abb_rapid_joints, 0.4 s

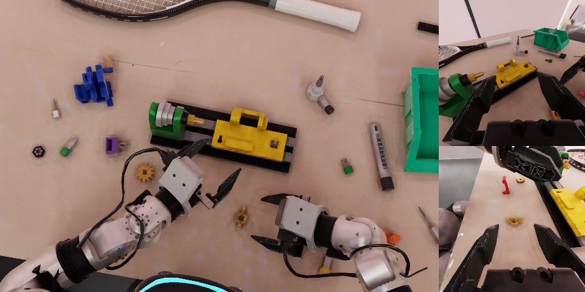R joints -23 -57 34 -7 30 6 52, 226 -60 43, 6 86 -51, 100 -7 1, 60. L joints -17 41 -37 -28 -40 18 18, 300 29 90, 83 -52 -20, -53 -85 1, 68. Camera 81 -19 936, 27 6 -96, 22 -98 0
T_ROB_R: MoveAbsJ [-23.3,-57.2,34.2,-6.8,30.2,6.0,52.4], vmax, fine, tool0;
T_ROB_R: g_MoveTo 59.7;
T_ROB_L: MoveAbsJ [-16.6,40.7,-36.6,-27.8,-39.7,17.7,17.9], vmax, fine, tool0;
T_ROB_L: g_MoveTo 68.1;

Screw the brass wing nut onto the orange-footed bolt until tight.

T_ROB_R: MoveAbsJ [-23.5,-57.2,34.5,-7.3,30.2,6.6,52.5], vmax, fine, tool0;
T_ROB_R: g_MoveTo 60.4;
T_ROB_L: MoveAbsJ [-14.3,48.3,-33.0,-28.7,-42.9,13.5,7.9], vmax, fine, tool0;
T_ROB_L: g_MoveTo 68.4;
